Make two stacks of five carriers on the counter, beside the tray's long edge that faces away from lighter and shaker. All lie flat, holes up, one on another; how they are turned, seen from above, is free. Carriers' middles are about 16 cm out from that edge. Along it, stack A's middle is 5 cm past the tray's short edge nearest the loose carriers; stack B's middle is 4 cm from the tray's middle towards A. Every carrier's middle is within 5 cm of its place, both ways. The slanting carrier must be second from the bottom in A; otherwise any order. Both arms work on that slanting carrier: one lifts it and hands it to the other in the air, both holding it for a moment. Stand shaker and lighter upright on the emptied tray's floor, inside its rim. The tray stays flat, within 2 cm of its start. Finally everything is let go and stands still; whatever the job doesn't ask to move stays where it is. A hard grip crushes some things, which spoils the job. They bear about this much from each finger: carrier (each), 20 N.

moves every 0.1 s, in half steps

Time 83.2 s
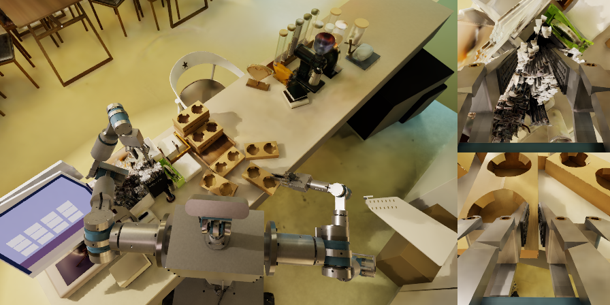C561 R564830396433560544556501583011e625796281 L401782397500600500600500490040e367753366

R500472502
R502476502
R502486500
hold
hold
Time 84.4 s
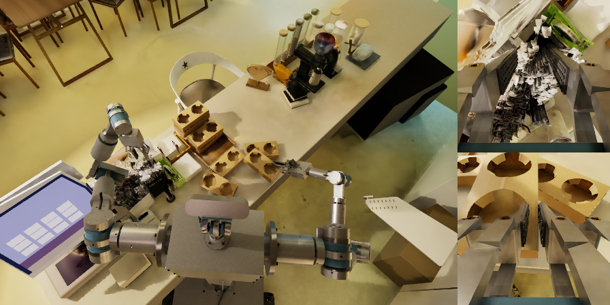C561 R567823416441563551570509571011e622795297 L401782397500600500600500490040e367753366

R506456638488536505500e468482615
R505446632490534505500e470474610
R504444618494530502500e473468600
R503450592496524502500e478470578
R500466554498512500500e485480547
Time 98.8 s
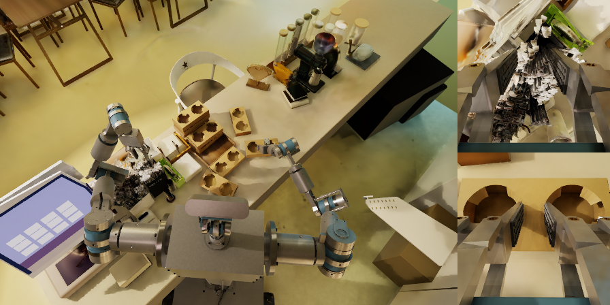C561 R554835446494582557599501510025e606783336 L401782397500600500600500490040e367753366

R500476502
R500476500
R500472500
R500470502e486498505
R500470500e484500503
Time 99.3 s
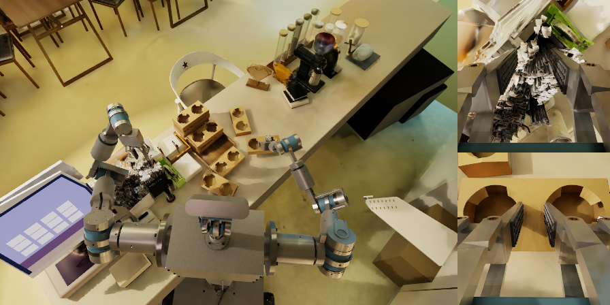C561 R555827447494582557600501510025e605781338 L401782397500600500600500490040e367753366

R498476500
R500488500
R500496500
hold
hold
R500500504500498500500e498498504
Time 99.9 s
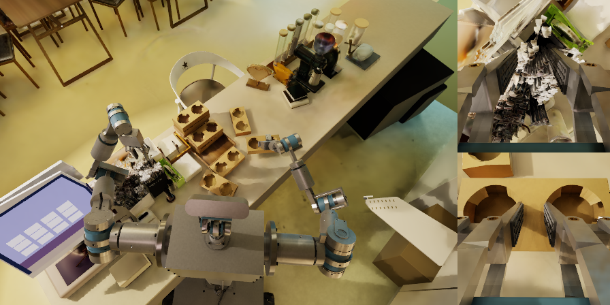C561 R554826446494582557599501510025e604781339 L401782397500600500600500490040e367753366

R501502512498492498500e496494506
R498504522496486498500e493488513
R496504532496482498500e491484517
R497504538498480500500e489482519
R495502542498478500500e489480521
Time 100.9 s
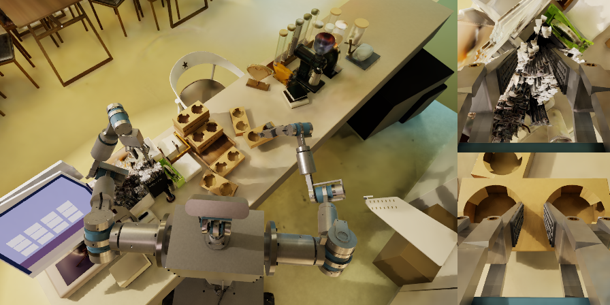C561 R552827464473583549588501547024e599772348 L401782397500600500600500490040e367753366

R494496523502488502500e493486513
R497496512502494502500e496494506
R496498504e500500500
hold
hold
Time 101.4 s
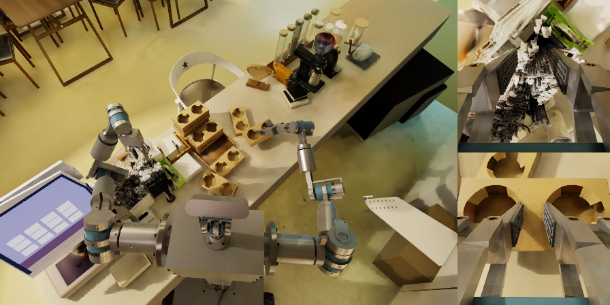C561 R551826467470582549586501551024e598770349 L401782397500600500600500490040e367753366

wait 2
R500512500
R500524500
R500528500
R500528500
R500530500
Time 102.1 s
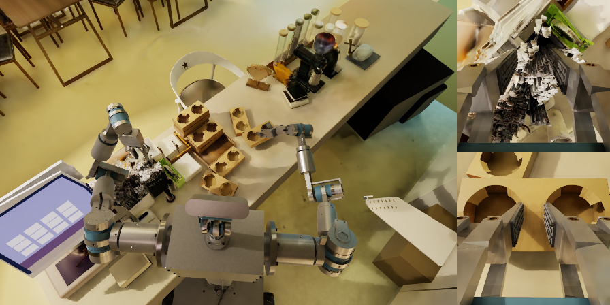C561 R552832467470582549586501551024e598771348 L401782397500600500600500490040e367753366

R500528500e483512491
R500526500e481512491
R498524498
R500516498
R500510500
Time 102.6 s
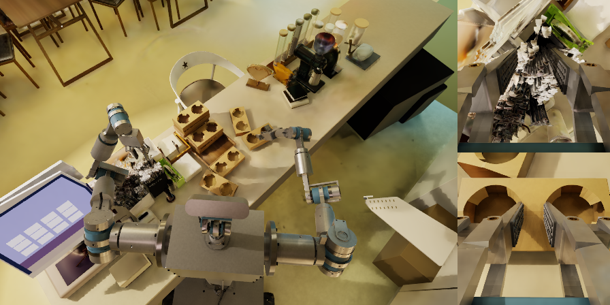C561 R551837467470582549586501551024e595773347 L401782397500600500600500490040e367753366

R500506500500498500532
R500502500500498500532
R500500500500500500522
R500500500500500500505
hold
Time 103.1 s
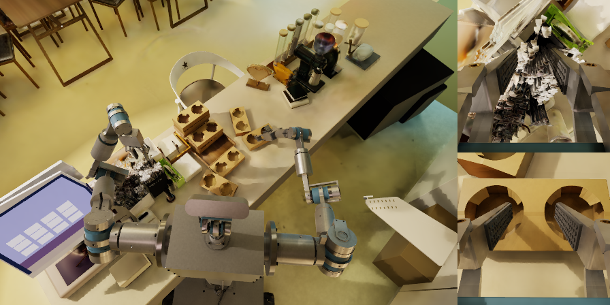C561 R551839467470582549586501552055e595773347 L401782397500600500600500490040e367753366

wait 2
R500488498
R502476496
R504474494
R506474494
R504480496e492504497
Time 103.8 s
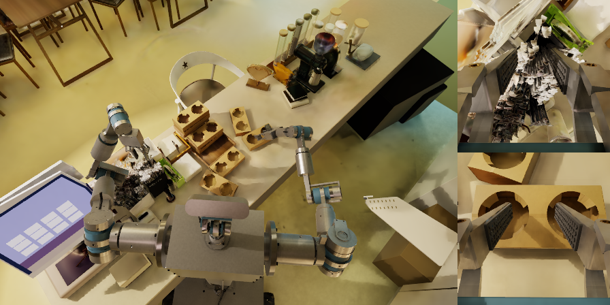C561 R552833466469582549586501552055e596773347 L401782397500600500600500490040e367753366

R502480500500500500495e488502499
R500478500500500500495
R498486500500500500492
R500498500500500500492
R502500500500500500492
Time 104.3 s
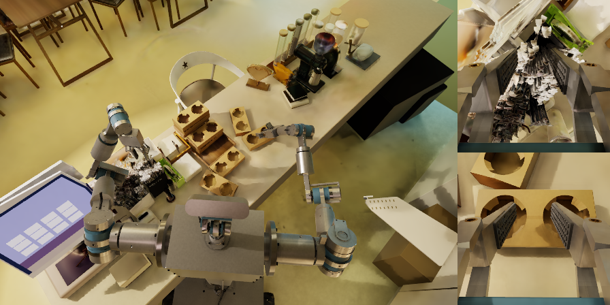C561 R552830465469582549586501552045e595773347 L401782397500600500600500490040e367753366

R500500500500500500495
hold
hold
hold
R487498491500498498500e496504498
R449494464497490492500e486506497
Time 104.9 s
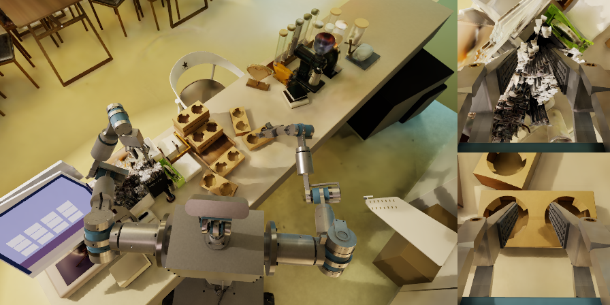C561 R550829464470582548585500553041e594773347 L401782397500600500600500490040e367753366

R403486429493482486500e472506500
R368482391490474479500e460506499
R355482358492470473500e452508497
R360480332496470468500e447510494
R378480314499470464500e443508492
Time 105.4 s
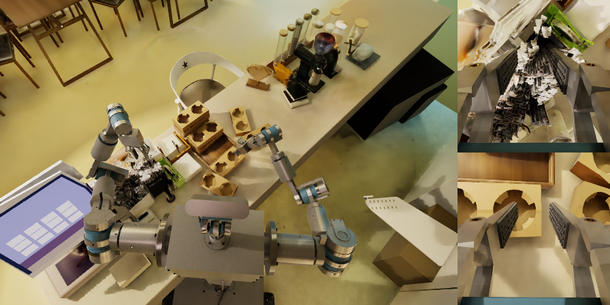C561 R516824428480591537569486571041e583775346 L401782397500600500600500490040e367753366

R406480310503472462500e443504492
R437480318509476463500e445502492
R464480338514480467500e453502491
R483480369514484475500e459500491
R495484406513488483500e469500492
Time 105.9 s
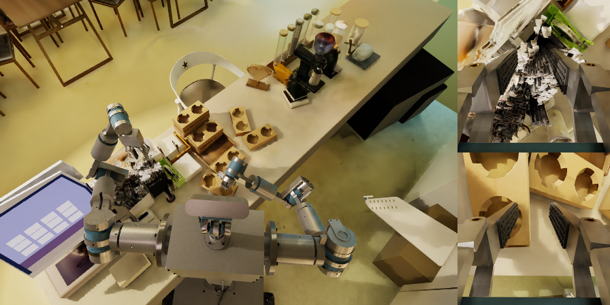C561 R503819386499590543547462580041e571776344 L401782397500600500600500490040e367753366

R500490446509494489500e482500495
R501496480504498496500e490498499
hold
hold
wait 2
R502510506
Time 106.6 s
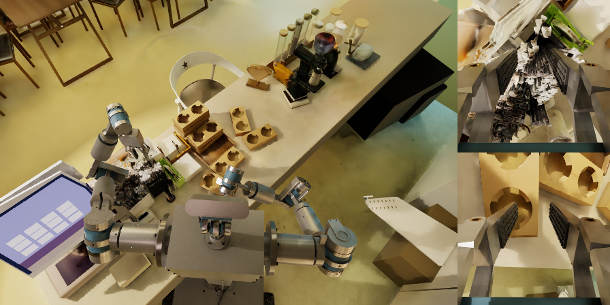C561 R504819382502589546545459579041e569776343 L401782397500600500600500490040e367753366

R505520510
R509524511e508528475
R509526511e506532470
R507526512
R507524512
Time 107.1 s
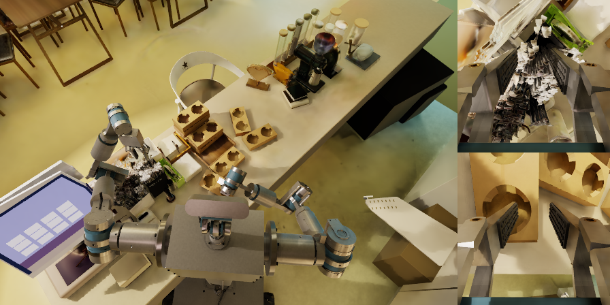C561 R505825385501589546545459579041e571781339 L401782397500600500600500490040e367753366

R505514508
R504514506e501518480
R502516506e500520476
R502518506
R502514506
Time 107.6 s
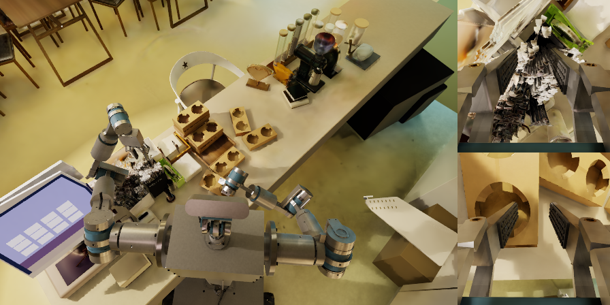C561 R506829386501589546545459579041e572784336 L401782397500600500600500490040e367753366

R502514506
R502514506
R502510506
R502504502500500500495e499510488
R500502500500500500495e497508488
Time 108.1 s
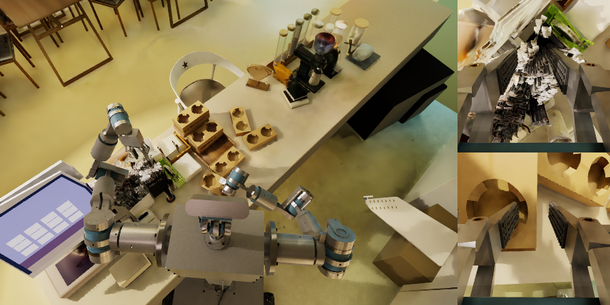C561 R507831388502589546545458579039e573785335 L401782397500600500600500490040e367753366

R500502500500500500492
R500500500500500500492
R500500500500500500492
R500500500500500500492
R500500500500500500492
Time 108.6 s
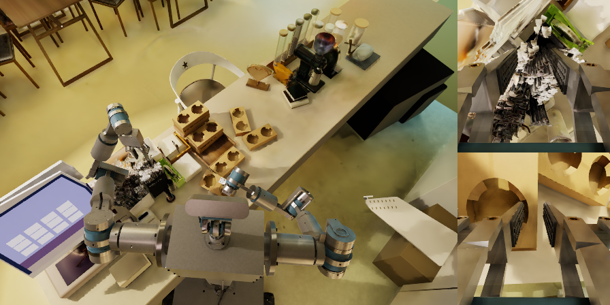C561 R507831388502589546545458579023e573786334 L401782397500600500600500490040e367753366

R500500500500500500492
R500500500500500500492
R500500500500500500492
R500500500500500500493
hold
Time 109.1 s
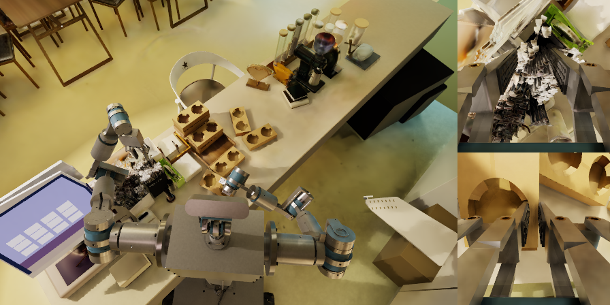C561 R507831388502589546545458579011e573786334 L401782397500600500600500490040e367753366

hold
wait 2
R500488500
R500476500
R500472500
R500474500
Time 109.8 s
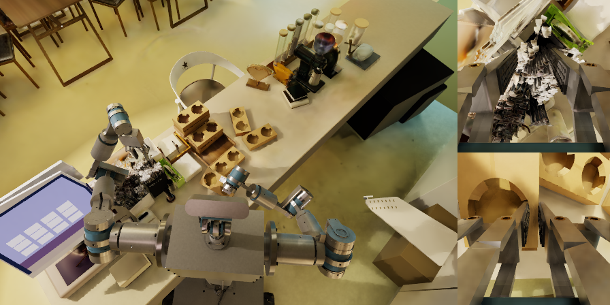C561 R508827388502589546545458579010e572784336 L401782397500600500600500490040e367753366

R500486500
hold
hold
hold
R506496506e502498502
R526486522496502498500e505494508
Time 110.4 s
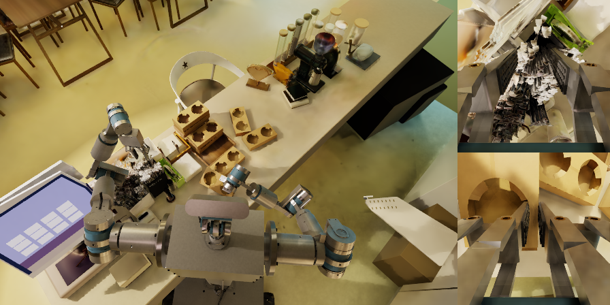C561 R508825389502589545545459580010e572783337 L401782397500600500600500490040e367753366

R551474540490504497500e507488514
R574462551484506497500e510482521
R590454552478504500500e514476527
R596448549476502504500e518472529
R595444539475500510500e520468531
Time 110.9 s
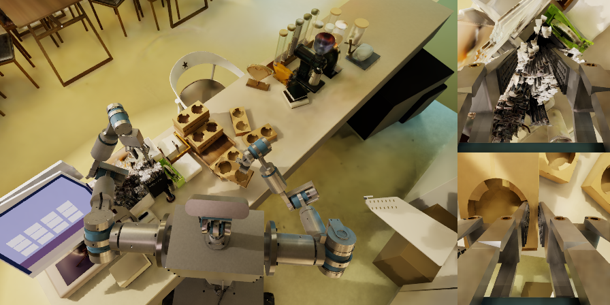C561 R529814401502596529545474585010e575777343 L401782397500600500600500490040e367753366

R590442528473496516500e522466530
R580442518475494520500e522466528
R565446511479492522500e522468526
R550452504485490521500e520472521
R534462500491490519500e517480515
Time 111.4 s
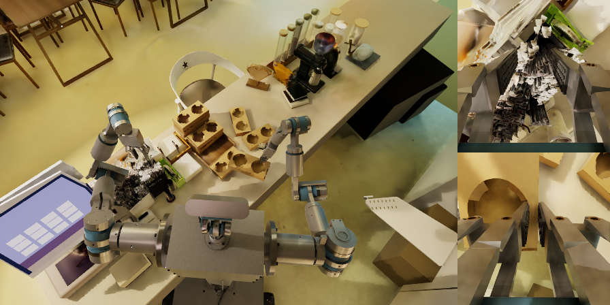C561 R547800405484598510539497592010e580770349 L401782397500600500600500490040e367753366

R518478499495494512500e511488509
R508490499e502494504
hold
hold
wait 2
L514500501500506498500e506500504
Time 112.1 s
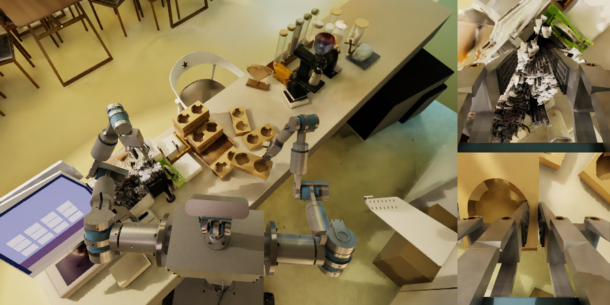C561 R548798404480598508537500593010e581769350 L402782398500600500599500490040e368753367

L548500505497524490500e519498509
L589500508495544480500e531498514
L615496506496554472500e539498517
L621492503498554472500e541498517
L604490501498546476500e537496513
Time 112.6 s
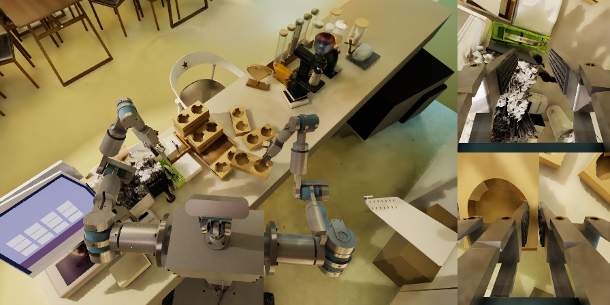C561 R548798404480598508537500593010e581769350 L426782399519598493584480450040e375752370

L568492499501528484500e525498508
L526496498500510494500e508500503
L504500498
hold
hold
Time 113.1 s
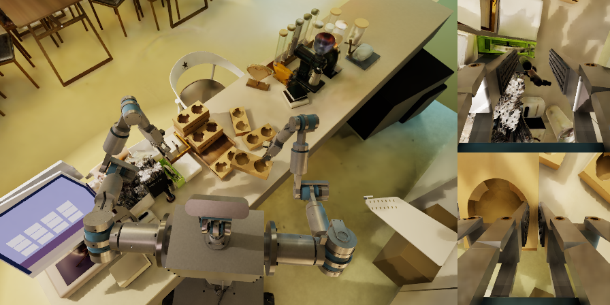C561 R548798404480598508537500593010e581769350 L432781399523597491579476443040e378752371

hold
L506500500502502498500e500502500
L518504501502508494500e504504500
L534508500499516492500e510506501
L552510498501522488500e516508501
L568512499503528482500e520512501
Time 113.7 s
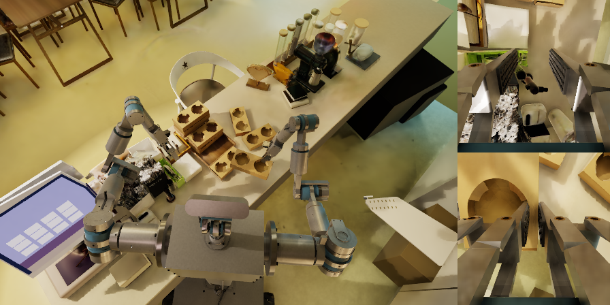C561 R548798404480598508537500593010e581769350 L439782399528595490570472434040e380753371

L582514498503534480500e526514500
L592514495504538476500e530514500
L600514493506540473500e530516498
L606512492506540471500e534516498
L610510492510540469500e536518497
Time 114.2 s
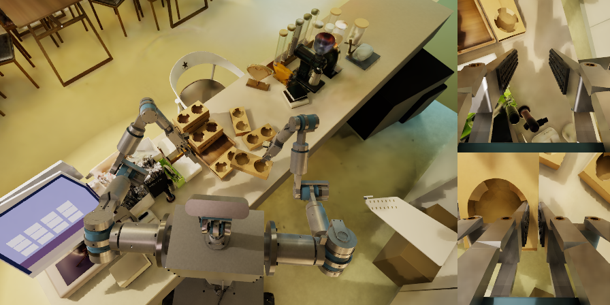C561 R548798404480598508537500593010e581769350 L467786398546587481529465411040e388757371

L612510490512540467500e536520495
L612508490514538467500e536518495
L610506490514536467500e538516495
L605504488516532469500e538516493
L599502489518528469500e536516493
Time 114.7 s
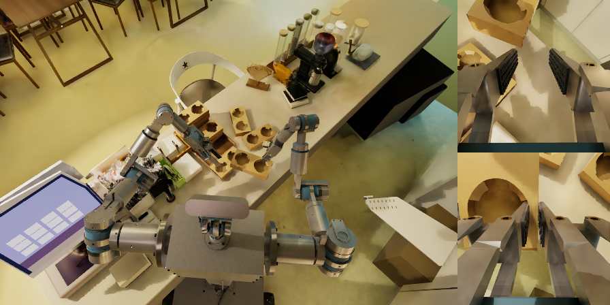C561 R548798404480598508537500593010e581769350 L493787396561575474491474404040e397761369

L592502491518526471500e534514494
L582502492516524475500e532510494
L574498493514520477500e528508496
L564498493513516479500e524508494
L550500494511512483500e518508495
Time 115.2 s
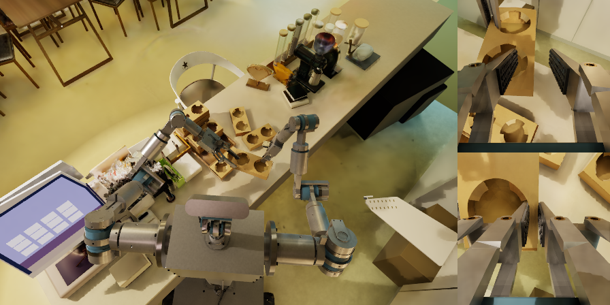C561 R548798404480598508537500593010e581769350 L515787394572562471465497406040e405764368

L536500495507508489500e512506495
L520500499506504494500e508504497
L508500499e502504498
hold
hold
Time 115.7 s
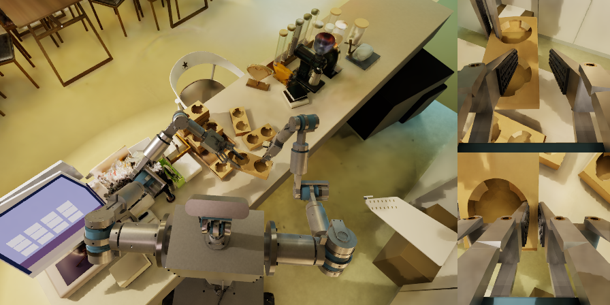C561 R548798404480598508537500593010e581769350 L519787394574560470462501407040e406765367

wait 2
L500508498
L500516498
L500518498
L498516498
L498516498
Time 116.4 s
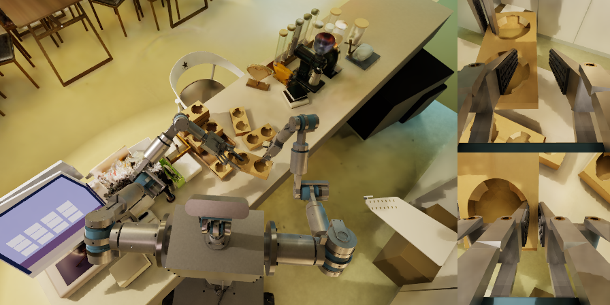C561 R548798404480598508537500593010e581769350 L519790393574560470462501407040e406767366

L500514500e486498503
L500512500e486494505
L500512500
L502510500
L502508500
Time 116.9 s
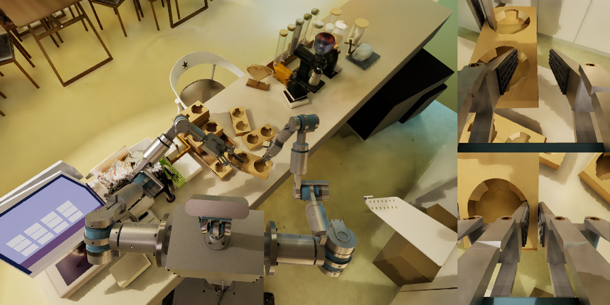C561 R548798404480598508537500593010e581769350 L519793393574560470462501407040e404767366

L500508500
L500508500
L502506498
L502506500
L500506500e492494505
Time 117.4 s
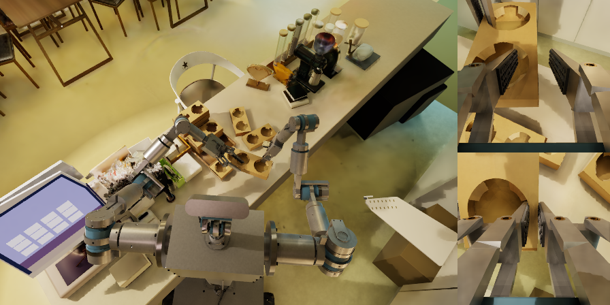C561 R548798404480598508537500593010e581769350 L520795392574560470462501407040e404768366

L500506500e490494505
L500504500
L502504500
L500504500
L500504500
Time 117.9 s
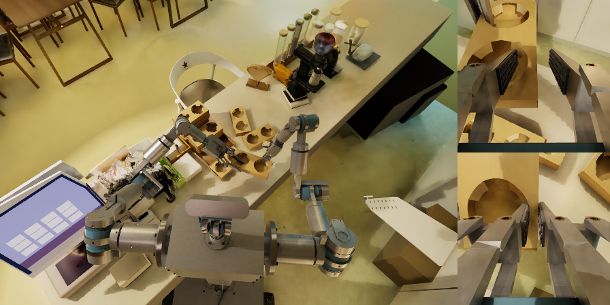C561 R548798404480598508537500593010e581769350 L520796392574560470462501407040e403767366

L502504500
L500506500
L500506500
L502504500
L502502500
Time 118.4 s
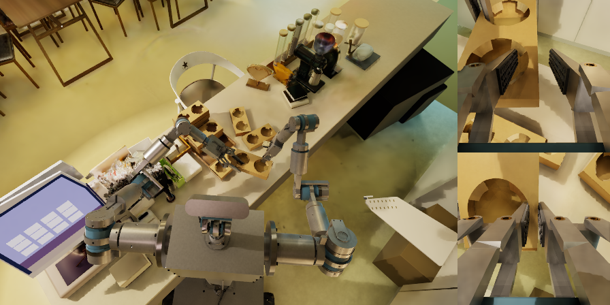C561 R548798404480598508537500593010e581769350 L520797393574560471462501407040e403768366

L500502500498500500495
L498502500498500500495
L500500500500500500492
L500500500500500500492
L500500500500500500492
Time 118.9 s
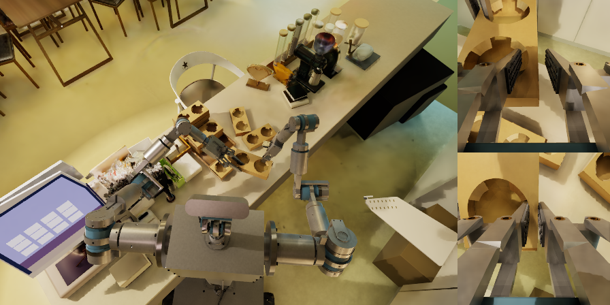C561 R548798404480598508537500593010e581769350 L520798393574560470462501407029e403768366

L500500500500500500492
L500500500500500500492
L500500500500500500492
L500500500500500500492
L500500500500500500492
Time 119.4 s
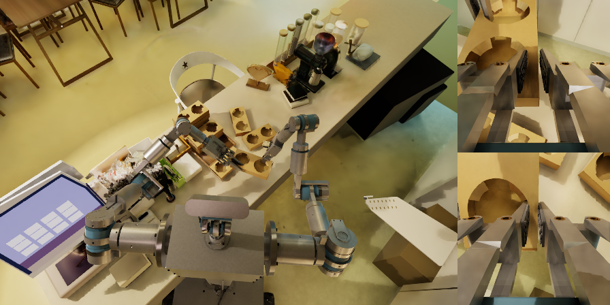C561 R548798404480598508537500593010e581769350 L520798393574560470462501407015e403768366

L500500500500500500493
L500500500500500500495
hold
hold
L500500500500500500506
hold
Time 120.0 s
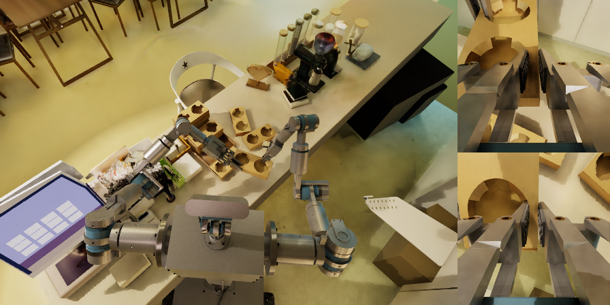C561 R548798404480598508537500593010e581769350 L520798393574560470462501407012e403768366

hold
hold
R500502500500500500530
R500502500500500500530
R500500502500500500520
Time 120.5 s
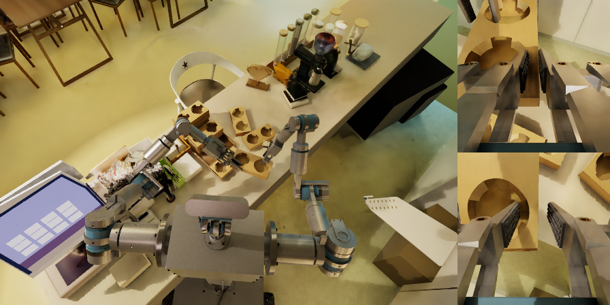C561 R548798404480598508537500593037e581768350 L520798393574560470462501407012e403768366

hold
hold
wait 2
R504488498
R506478496
R506472498
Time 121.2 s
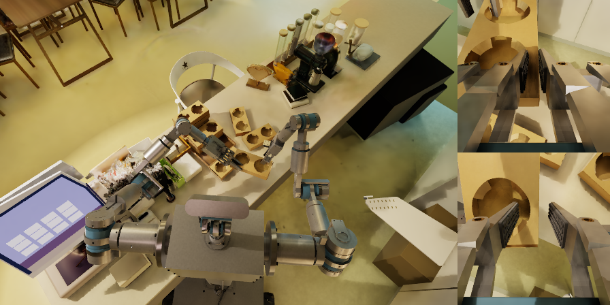C561 R549796404480598507537501593039e581767351 L520798393574560470462501407012e403768366

R508472497
R508474497
R504474500
R500472502
R500470502
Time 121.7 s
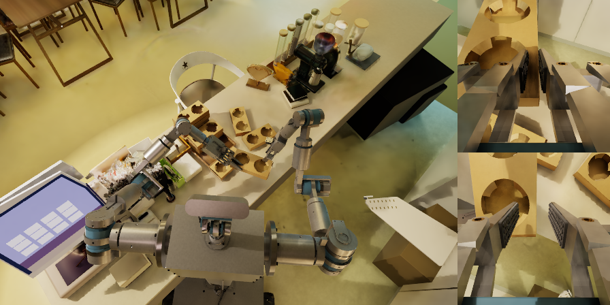C561 R551788404480598508538500593039e581762354 L520798393574560470462501407012e403768366

R500470500
R500472500
R500472500
R500474500
R500486500
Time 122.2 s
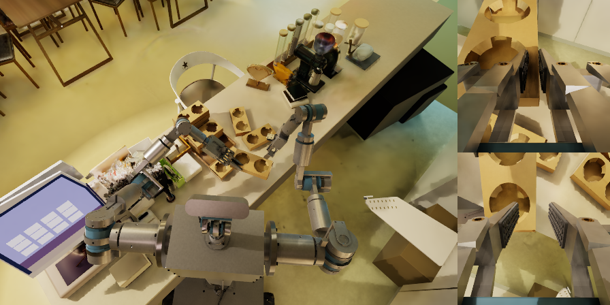C561 R551781404480598508538500593039e581758357 L520798393574560470462501407012e403768366

hold
hold
hold
R504504500500502504500e508508497
R518516497503508514500e531532484
R539528487506516524500e560562464
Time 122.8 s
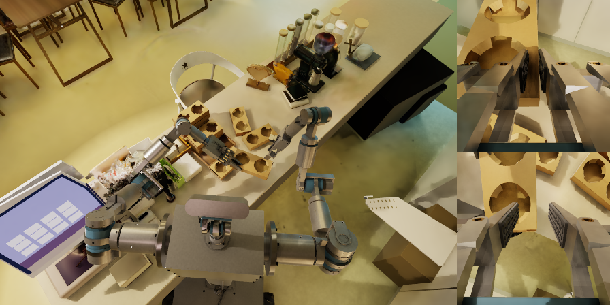C561 R553783403473596510541502591039e586762354 L520798393574560470462501407012e403768366

R560534474510522529500e582582444
R575536460512524527500e595588425
R582534448514524521500e598580413
R576528440513520513500e588566409
R560520444508514505500e569546423
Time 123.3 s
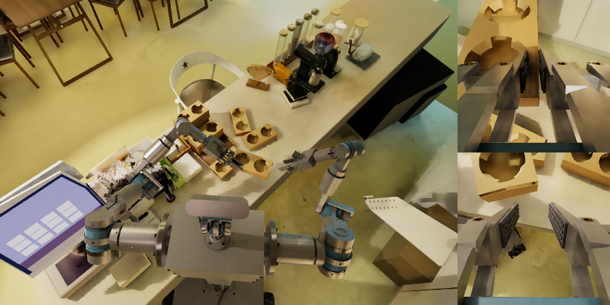C561 R571791391459587527559502581039e607781336 L520798393574560470462501407012e403768366

R535512461504508502500e543524451
R515504483e517510479
R504502496
hold
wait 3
L507506510498494502500e504500500
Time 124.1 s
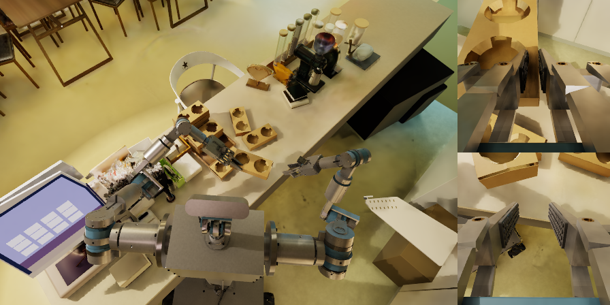C561 R575792388460587530561501579039e612783330 L520798393574560471463500407012e404768366

L523524538496480506500e514500499
L542548575495466510500e526502498
L554568604493452513500e538500497
L559576624495444512500e546502495
L558576634499440508500e552500492
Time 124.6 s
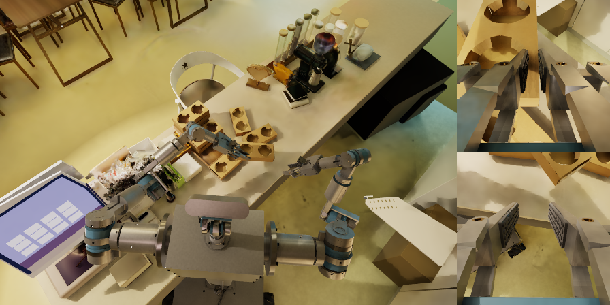C561 R575792388460587530561501579039e612783330 L532813419575566498504493400012e412768365

L554566632502442506500e553500490
L549550625508448501500e555496490
L550530609512454497500e551496488
L546514585514464493500e547496489
L544500561513476491500e539496489
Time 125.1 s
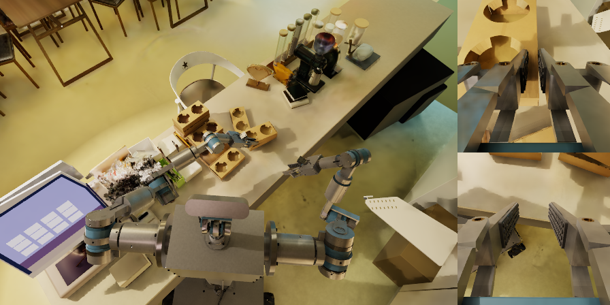C561 R575792388460587530561501579039e612783330 L545823447569563534546498411012e425767362

L535494542512484493500e531496492
L524492520508490495500e520498495
L510496505e506500498
hold
hold
